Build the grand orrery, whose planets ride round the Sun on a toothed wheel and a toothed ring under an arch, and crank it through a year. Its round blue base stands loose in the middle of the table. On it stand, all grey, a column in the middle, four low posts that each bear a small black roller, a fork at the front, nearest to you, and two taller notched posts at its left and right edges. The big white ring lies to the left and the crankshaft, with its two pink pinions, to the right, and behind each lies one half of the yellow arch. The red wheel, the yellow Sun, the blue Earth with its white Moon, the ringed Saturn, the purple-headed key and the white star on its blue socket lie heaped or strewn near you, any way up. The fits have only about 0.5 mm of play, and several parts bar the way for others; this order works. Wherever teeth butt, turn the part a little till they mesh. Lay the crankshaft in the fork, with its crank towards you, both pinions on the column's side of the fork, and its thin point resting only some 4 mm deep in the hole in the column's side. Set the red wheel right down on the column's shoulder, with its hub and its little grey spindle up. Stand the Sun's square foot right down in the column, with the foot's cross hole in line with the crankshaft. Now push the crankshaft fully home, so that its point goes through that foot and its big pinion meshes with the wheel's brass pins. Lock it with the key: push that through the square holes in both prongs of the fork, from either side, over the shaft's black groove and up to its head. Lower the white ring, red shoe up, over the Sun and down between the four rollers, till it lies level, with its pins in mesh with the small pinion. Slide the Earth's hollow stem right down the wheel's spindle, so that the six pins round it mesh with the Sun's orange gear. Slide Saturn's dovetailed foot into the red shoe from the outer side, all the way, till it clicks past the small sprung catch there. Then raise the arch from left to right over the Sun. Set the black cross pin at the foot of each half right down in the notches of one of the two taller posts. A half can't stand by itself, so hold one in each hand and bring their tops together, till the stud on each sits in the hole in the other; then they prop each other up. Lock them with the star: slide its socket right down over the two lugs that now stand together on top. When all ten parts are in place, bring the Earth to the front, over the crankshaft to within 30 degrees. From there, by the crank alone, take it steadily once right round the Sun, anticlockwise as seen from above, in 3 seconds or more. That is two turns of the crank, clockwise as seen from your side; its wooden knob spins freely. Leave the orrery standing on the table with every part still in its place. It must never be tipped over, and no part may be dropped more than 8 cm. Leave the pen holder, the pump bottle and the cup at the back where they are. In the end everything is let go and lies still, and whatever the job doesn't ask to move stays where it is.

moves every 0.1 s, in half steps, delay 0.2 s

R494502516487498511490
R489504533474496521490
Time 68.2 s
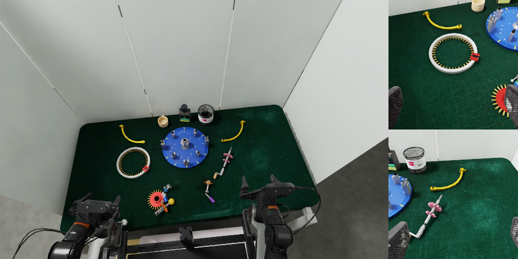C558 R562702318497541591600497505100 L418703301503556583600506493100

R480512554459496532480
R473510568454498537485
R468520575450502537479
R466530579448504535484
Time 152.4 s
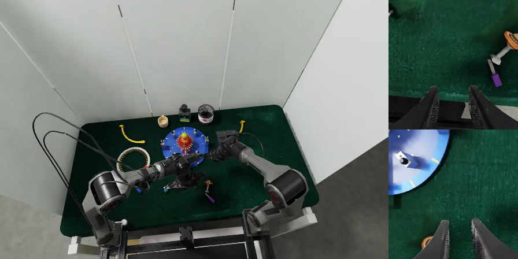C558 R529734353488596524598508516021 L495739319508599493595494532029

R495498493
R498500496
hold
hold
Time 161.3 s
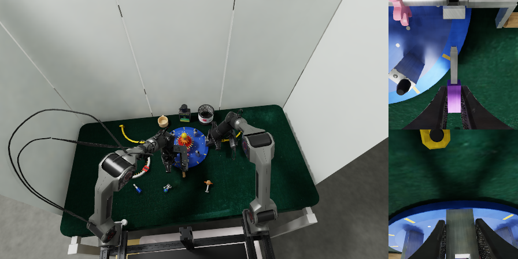C558 R518757386452587496509501400028 L470754356499600500509500400012

R488492499 L510494505
R490492499 L510494505
R490494499 L510494503
R490494499500498502490 L506496503
R490494499
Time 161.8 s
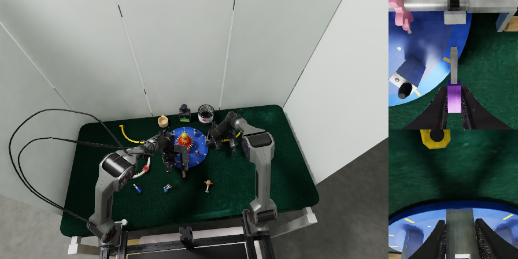C558 R518757386452587496509501400028 L471754356500600500508500400012

R492494499502500502504
R492494499
R492494499
R492494499
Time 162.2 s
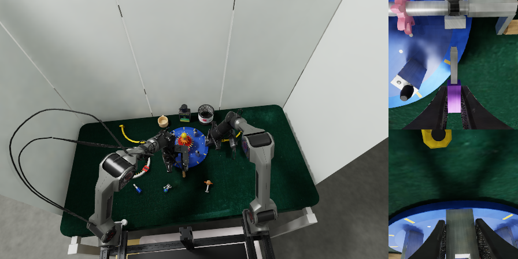C558 R518757386452587496510501400028 L472754356500600501508501400012

R492494499
R492496499
R492494499
R492494499
R492494499
R492494499 L508498499500498498490
R492494499 L514498499501496494490
R492494499 L518500498501496492490
R492494499 L520500498501496492490
R492494499 L517500496
R492494499 L511502495
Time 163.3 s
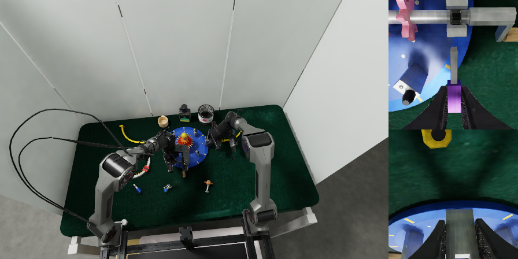C558 R518757386452587496510501400028 L474754356503600501510501400012

R492494499 L508502497
R492494499 L508502499
R492496499 L510502499
R492494499 L510504497
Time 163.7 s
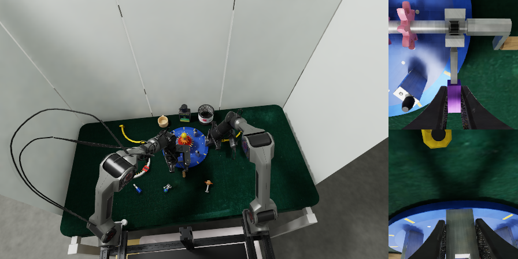C558 R518757386452587496510501400028 L475754356505600502510501400012

R492494499 L512502497
R492496499 L512502499
R492494499 L508500499
R492494499 L506500499
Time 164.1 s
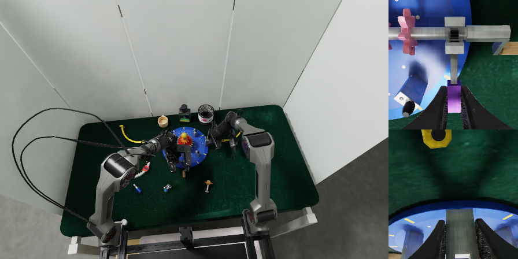C558 R518757386452587496510501400028 L477754356505600502510501400012

R492494499
R492494499
R492494499
R492494499
R492494499
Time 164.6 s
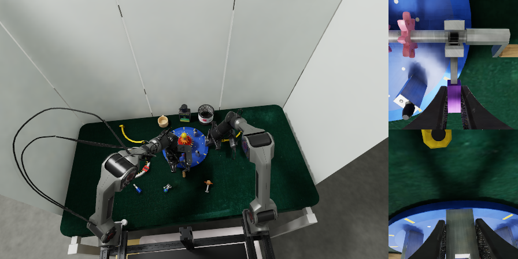C558 R518757386452587496510501400028 L477754356505600501510501401012

R492494499
R492494499
R492494499
R492494499
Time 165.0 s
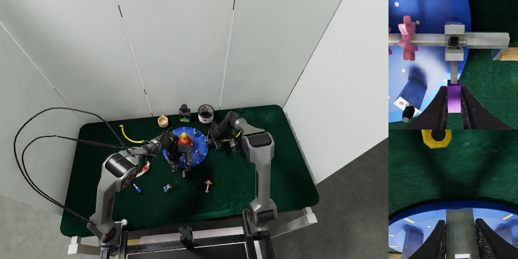C558 R518757386452587496510501400028 L478754356505600502511501401012

R492496499
R492494499
R492494499 L504500500
R492496499 L512500501
R492494499 L518500502
R492494499 L520498504
R492494499 L518498502
R492494499 L516498504
R492494499 L514500501502500502490
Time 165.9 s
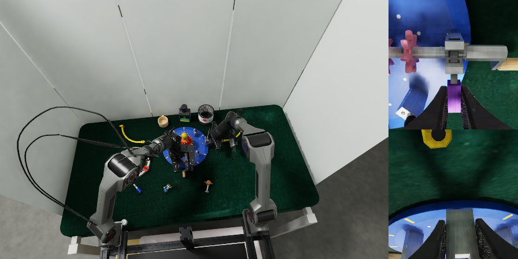C558 R518757386452587496510501400028 L481754356505600502510501401012

R492494499 L520500502
R492496499 L526498503
R492496499 L526498503
R492494499 L526500503
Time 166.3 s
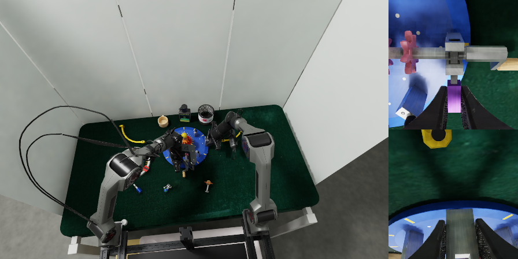C558 R518757386452587496510501400028 L481754356502600500511500401012

R492496499 L526500503505502494490
R492496499 L526498503505502494490
R492496499 L526498503505502494490
R492496499 L526498503505502494490
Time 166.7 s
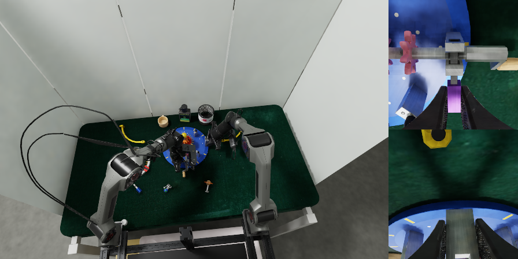C558 R518757386452587496510501400028 L481754356501600500511500401012

R492494499 L524498502505502494490
R492496499 L524498502505502492490
R492496499 L524498502505502492490
R492496499 L524498502505502494490
R492494499 L524498504505502494490
R492494499 L524498502505502492490
R492496499 L524498502503502492490
R492496499 L524500502503502492490
R492494499 L524498502505502492490
R492496499 L524498504505502492490
R492496499 L518498504503500494490
R492496499 L512498503
R492496499 L506498505502500496490
R492496499 L500498504502500498490
R494496499 L496498504500498500490
R492494499 L494498501
R492494499 L494498501500498500514
R492496499 L494498501
R492496499 L494498501
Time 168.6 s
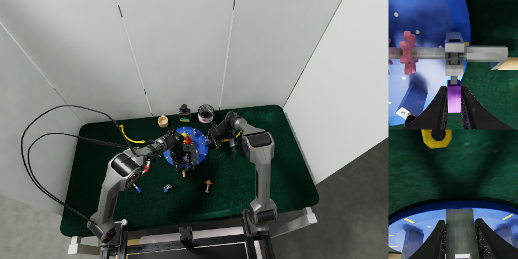C558 R518757386452587496510501400028 L481754356500600500511500401013

R492496499 L486500501498498502491
R492496499 L482500500498498504491
R492496499 L482502498498498504495
R492496499 L484502498
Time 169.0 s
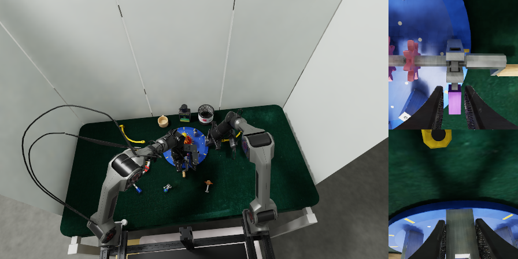C558 R518757386452587496510501400028 L482754357502600501510501401018

R492496499 L486502499
R492496499 L488502499
R492496499 L492502499
R492494499 L496500498
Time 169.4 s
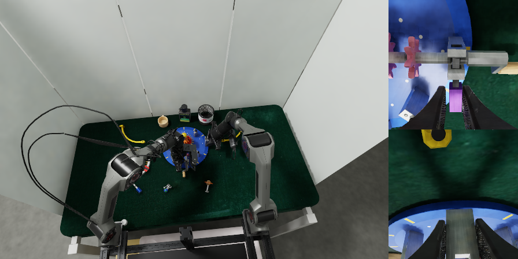C558 R518757386452587496510501400028 L482754357502600501511501401015

R492496499 L496500498
R492496499
R492496499
R492494499
R492496499
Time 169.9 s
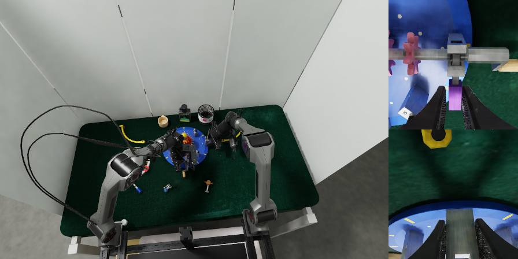C558 R518757386452587496510501400028 L481754357501600501511501401015

R492496499
R492496499
R492496499
R492494499
R492494499
R492496499
R492496499 L500500500500500500490
R492496499 L500500500500500500490
R492496499 L502500502500500500494
R494496499 L502500502500500500495
R494496499 L502500502500500500495
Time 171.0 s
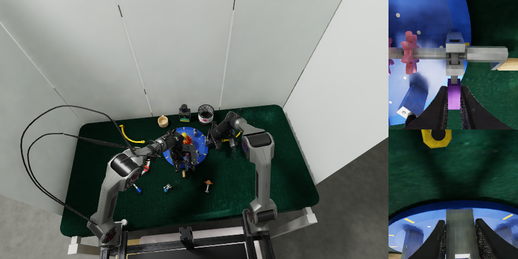C558 R518757386452587496510501400028 L481754357501600501511501401011

R494496499
R494496499
R494496499
R494496499
R494496499
R494496499
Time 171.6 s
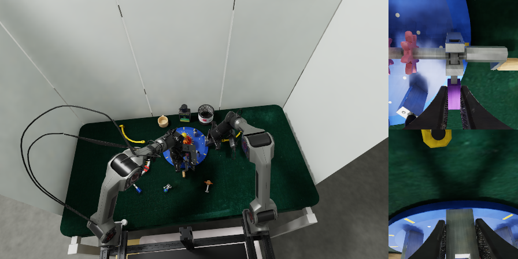C558 R518757386452587496510501400028 L481754356500600500511500401011

R494496499
R494496499
R494496499
R494496499
R494496499
R494496499
R494496499
R494496499 L506500501
R494496499 L512500499
R494496499 L516500500
R494496499 L520500500
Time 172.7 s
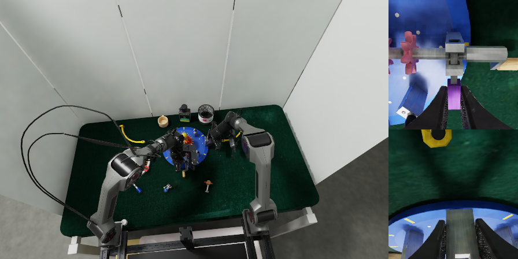C558 R518757386452587496510501400028 L481754356500600500511500401011

R494496499 L524500500
R494496499 L524500500
R494496499 L522500502
R494496499 L518500502
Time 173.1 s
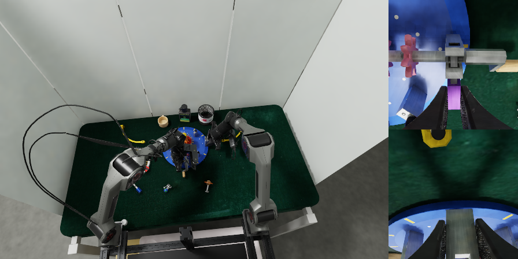C558 R518757386452587496510501400028 L481754356498600499511499401011

R494496499 L516500502
R494496499 L514502501
R494496499 L514502501
R494496499 L512502501
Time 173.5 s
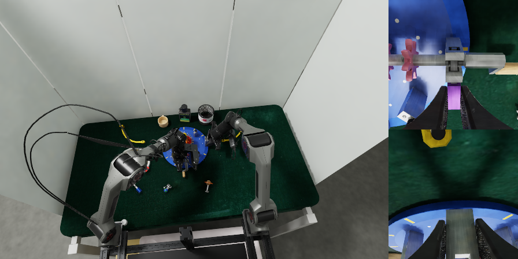C558 R518757386452587496510501400028 L482754356498600499511499401011

R494496499 L512500501
R494496499 L512500501
R494496499 L510500501
R494496499 L510500501
R494496499 L508500501
R494496499 L508500501
R494496499 L506500501
R494496499 L506500501
R494496499 L506500501
R494496499 L506500501
R494496499 L506500501
R494496499 L506500501
R494496499 L506500501
R494496499 L506500501
R494496499 L506500501
R494496499 L508500501
R494496499 L508500501
R494496499 L512500501
R494496499 L514500501500500500490
R494496499 L514500501
R494496499 L510500501
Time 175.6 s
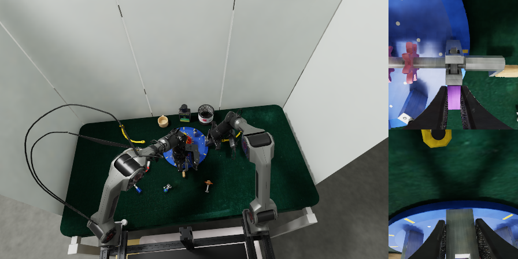C558 R518757386452587496510501400028 L483754357498600500511500401011

R494496499 L508500501
R494496499 L508500501
R494496499 L508500501
R494496499 L508500501
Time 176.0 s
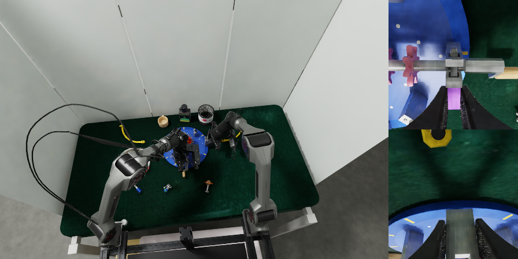C558 R518757386452587496510501400028 L483754357498600499511500401011

R494496499 L508500501
R494496499 L508500501
R494496499 L508500501
R494496499 L508500501
R494496499 L508500501
R494496499 L508500501
R494496499 L508500501
R494496499500500502514 L506500501500500498514
R494496499500500502510 L502500500500500498510
R512478501500500500505 L502478500502500498506
R552468507 L479456494498500504500
R570458505501504494500 L471438493500498502500
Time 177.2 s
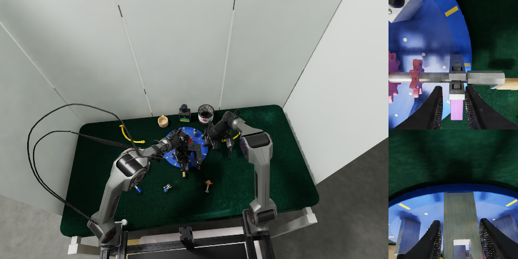C558 R513755385449586496511501401037 L487754358501600502511502401021

R574456502499504492500 L457430490500498504500
R573464489511486489500 L416448477498500522500
R573474477522470486500 L379476461494502542500
R572482465532454483500 L337502447490502559500
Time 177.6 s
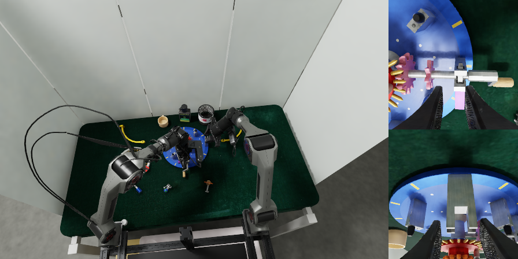C558 R517746386448585498511504401037 L489744359507599508512507401021

R573488457538446480500 L311514442489502567500
R573490457540444478500 L303516442489502569500
R572492461544446478500 L303512442489504569500
R570494465545446476500 L305508444487506569500
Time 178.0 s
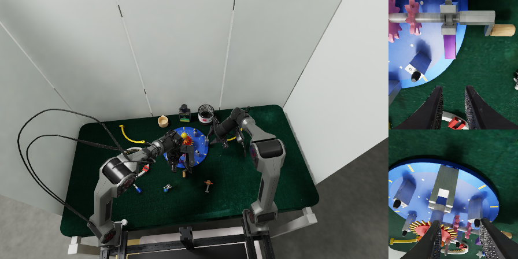C558 R522739379451587500537520409037 L472745353486599509508510401021

R568494465545446476500 L305506444485506571500
R568494465545446474500 L312506447483506569500
R566492465545444474500 L322504450483504567500
R566492465543444472500 L359510463487502551500
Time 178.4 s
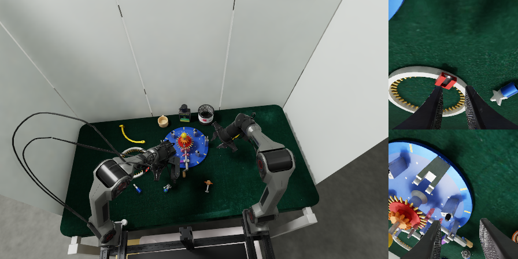C558 R527734372456590508564537433037 L449749346459591508499508400021

R566492467543446470500 L390520475490498535500
R566492467543448468500 L419512482492496523500
R566492467545448468500 L439500484492496519500
R564492468546448466500 L447490485492496519500
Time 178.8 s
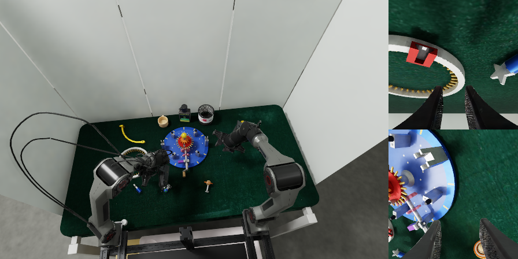C558 R532730364460590518584543468037 L434754342445583507495505400021

R562492468546448466500 L448486483490496519500
R561490470546450465500 L448486483490498519500
R561490470546452463500 L448484483490498519500
R559490472546456461500 L455484483492496517500
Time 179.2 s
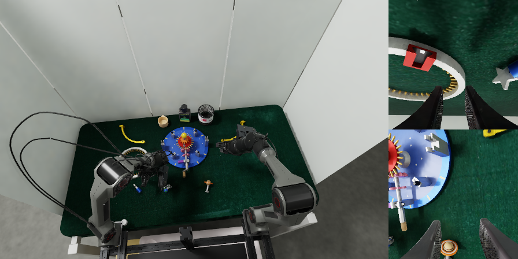C558 R538725357464589530593536507037 L433755342444583507495505400021

R557492474546458461500 L469486489493498513500
R552496481538468464500 L483490492495498510500
R546500487529474469500 L490494495
R538506498516488478500 L496498498
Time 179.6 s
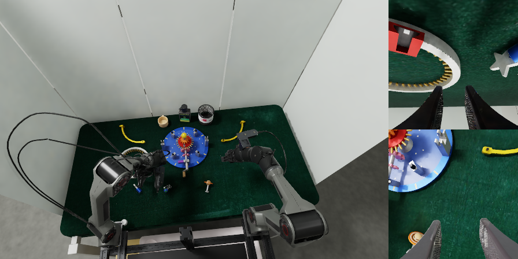C558 R543722351468584543591515539037 L428754341439579504497502400021

R532510503510496483500
R529512507505502488500
R529512507503504490500
R527512507501504490500
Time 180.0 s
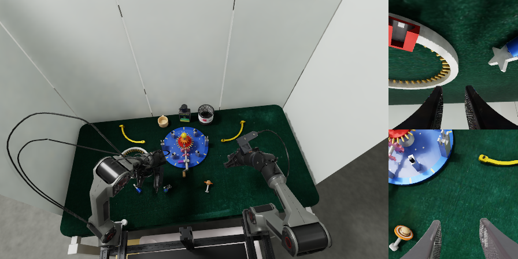C558 R545720350469582548588505548037 L427753340438578503497501400021

R527512507501504490500
R522510504501504492500
R514510503
R508506503
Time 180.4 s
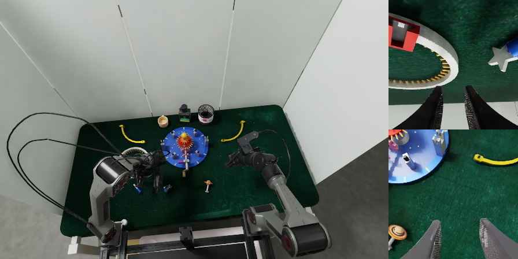C558 R546721350472582550588501548037 L427753340438578503497501400021

R504504500
hold
hold
hold
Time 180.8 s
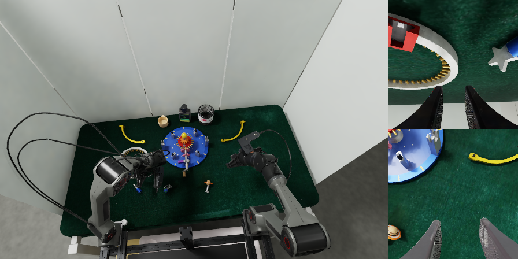C558 R548722350474582550588499547037 L427753340438578503497501400021

L486514501
L470528501500500502500
L466536501
L472536503
L479532506
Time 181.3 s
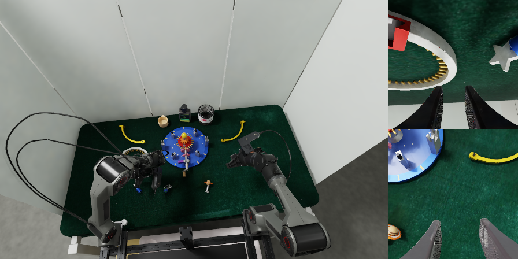C558 R548722350474583550588500547037 L423755340436577502497499400021

L483530506
L485530505
L485530505
L494522503
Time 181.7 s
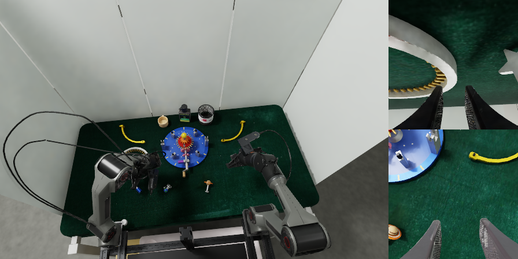C558 R548722350474583550588500547037 L419760340436577502496499400021

L500512504
L504506502
L504506502
L504506502
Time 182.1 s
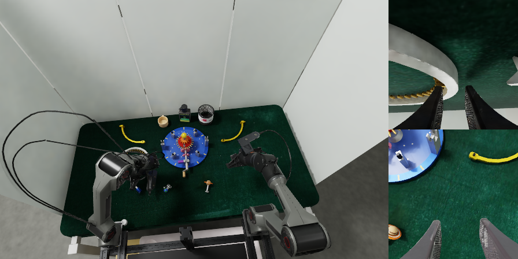C558 R548722350474583550588500547037 L417762340436577502496499400021

L506506503
L504504502
hold
hold
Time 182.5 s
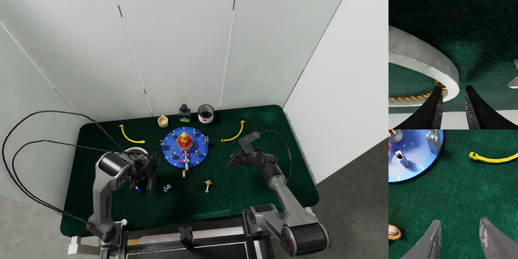C558 R548722350474583550588500547037 L417763340437577503496500400021

L500500500500500502479
L500500500500500502479
L500500500500500502490
L500500500500500502490
